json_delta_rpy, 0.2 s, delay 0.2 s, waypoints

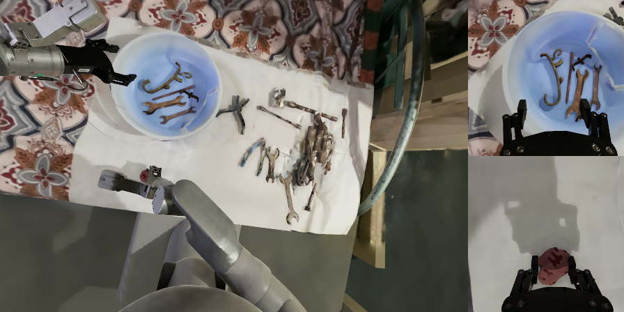R 225 190 21, 4 43 -90, 100 -3 3, 38. L 495 287 191, 48 -47 -74, -70 -71 0, 69. Camera 309 72 713, 7 -19 -98, 24 -95 21

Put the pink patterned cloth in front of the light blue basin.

{"right": {"position": {"x": 0.2, "y": 1.4, "z": -0.7}, "rotation": {"roll": 0.1, "pitch": -0.1, "yaw": 0.0}, "grip": 0.77}, "left": {"position": {"x": -0.3, "y": 0.1, "z": 0.0}, "rotation": {"roll": 0.0, "pitch": -0.1, "yaw": 0.1}, "grip": 1.00}}
